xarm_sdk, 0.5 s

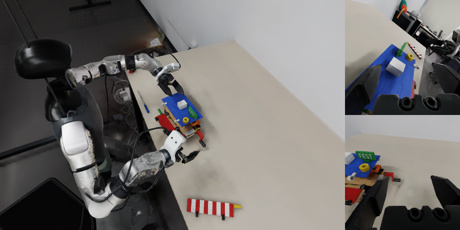R 331 -216 163, 93 22 -29, 23 -97 1, 67. L 389 27 173, 22 -94 -27, -79 -33 51, 82. Camera 117 -545 792, 26 58 -77, 92 -40 0
right.set_servo_cartesian([331.2, -216.4, 162.8, 177.1, -73.0, 16.1])
right.set_gripper_position(693)
left.set_servo_cartesian([389.1, 27.0, 173.4, 117.6, -54.7, -9.7])
left.set_gripper_position(849)

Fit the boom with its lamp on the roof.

right.set_servo_cartesian([331.2, -216.4, 162.8, 177.0, -72.9, 16.1])
right.set_gripper_position(706)
left.set_servo_cartesian([398.6, 41.4, 173.0, 117.5, -55.2, -6.2])
left.set_gripper_position(846)
